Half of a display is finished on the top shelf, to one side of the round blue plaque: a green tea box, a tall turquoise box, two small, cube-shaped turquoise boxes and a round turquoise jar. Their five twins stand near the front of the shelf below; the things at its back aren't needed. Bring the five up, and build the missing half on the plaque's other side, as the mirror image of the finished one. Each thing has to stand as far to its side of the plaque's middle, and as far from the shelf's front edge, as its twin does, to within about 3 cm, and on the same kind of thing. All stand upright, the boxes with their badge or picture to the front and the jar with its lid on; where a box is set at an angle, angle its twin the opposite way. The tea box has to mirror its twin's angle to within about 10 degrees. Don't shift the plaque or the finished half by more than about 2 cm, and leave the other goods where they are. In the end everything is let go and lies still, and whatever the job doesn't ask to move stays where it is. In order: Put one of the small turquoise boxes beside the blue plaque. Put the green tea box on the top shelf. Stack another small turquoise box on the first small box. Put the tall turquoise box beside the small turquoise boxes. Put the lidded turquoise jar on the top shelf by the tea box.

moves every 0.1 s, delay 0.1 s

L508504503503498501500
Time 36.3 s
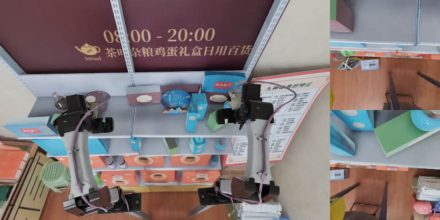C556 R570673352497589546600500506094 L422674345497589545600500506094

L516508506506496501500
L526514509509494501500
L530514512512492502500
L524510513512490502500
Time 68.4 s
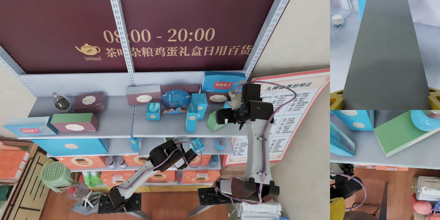C556 R571673352497589546600500506094 L506781367470543585594500534053

hold
hold
hold
L499496490500501498490
L497490481501502496490
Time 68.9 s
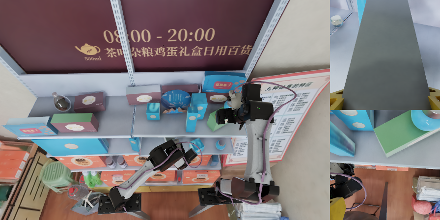C556 R571673352497589546600500506094 L506781367470543585594500533053

L494485469502504496490
L497481464503505494490
L500482470504504493490
L497483471504503493490
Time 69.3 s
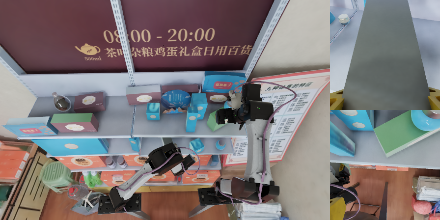C556 R571673352497589546600500506094 L502778357474544586596501528053

L492484470503502494490
L487483464502502496490
L492487474502501497490
L490488474501501499490
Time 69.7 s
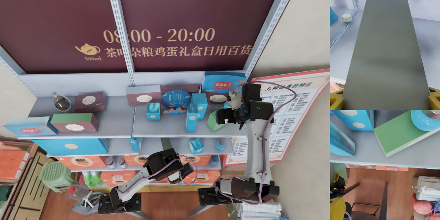C556 R571673352497589546600500506094 L500773346480543588597497523053

L485489472500502501490
L477488464498503504490
L483491472499502504490
L484484467499503503490
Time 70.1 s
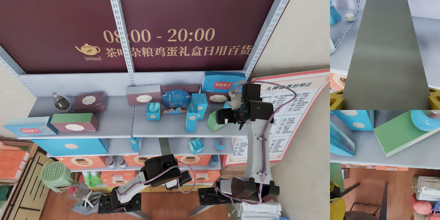C556 R571673352497589546600500506094 L497769337484544589598497519053

L480477459499504503490
L473464451500505504490
L471457451500505504490
L466451462501502505490
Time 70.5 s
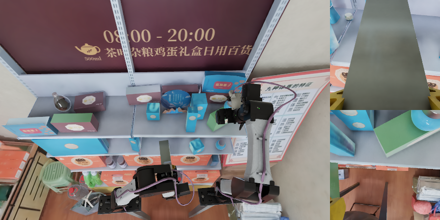C556 R571673352497589546600500506094 L496760323493545589599495510053

L459446470501500507490
L456442481501497510490
L455439488501496512490
L455437497501494513490
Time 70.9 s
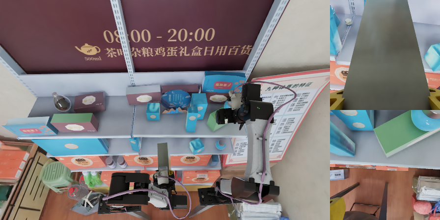C556 R571673352497589546600500506094 L491741313499545589599488507053

L457435502501493514490
L459434509500491513490
L459435514500489514490
L457439524499486515490
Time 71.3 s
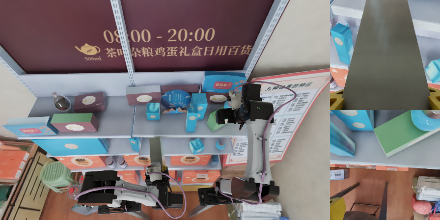C556 R571673352497589546600500506094 L484721314495545589598487512053

L456442529499484515490
L457450538498482515490
L460455543497482515490
L467467543497484514490
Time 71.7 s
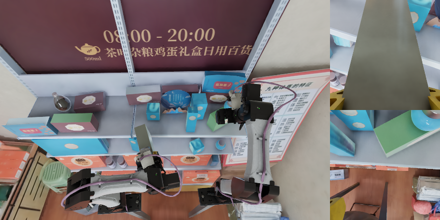C556 R571673352497589546600500506094 L472703325475545586593487534053

L474476540497487513490
L482483538497490510490
L491489527497494508490
L494492529498494507490
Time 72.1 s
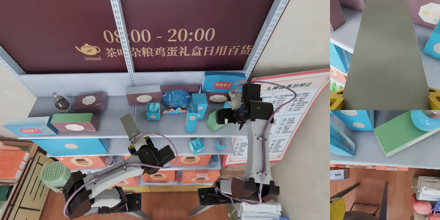C556 R571673352497589546600500506094 L462696337457544579586494551052

L494495533498493506490
L490494541498489504490
L494495532499492503490
L497496532499493502490
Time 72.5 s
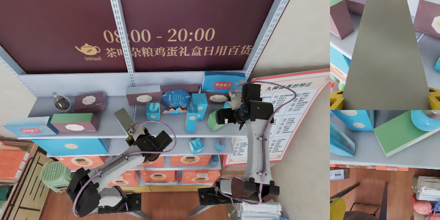C556 R571673352497589546600500506094 L457694347447544573580498560052

L495499535498492502490
L492500543498489501490
L494501532498492501490
L496504531499492500490
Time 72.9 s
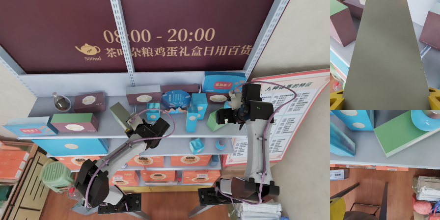C556 R571673352497589546600500506094 L454694358439543566573499568052

L494505534498491500490
L492507543499489500490
L493507532499491500490
L494511530498492500490
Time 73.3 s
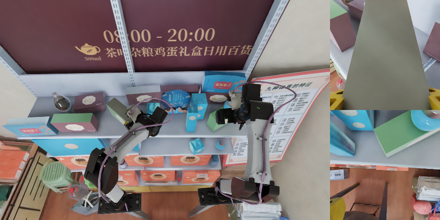C556 R571673352497589546600500506094 L450695368432543559565499576053

L494513532498491500490
L494514534499491500490
L490524529498491500490
L492527521498492500490
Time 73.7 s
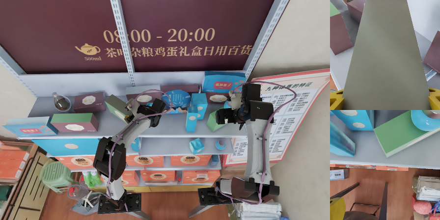C556 R571673352497589546600500506094 L448698378427543553558499581053

L496525518499494500490
L500524514500496499490
L500522509
L500520507
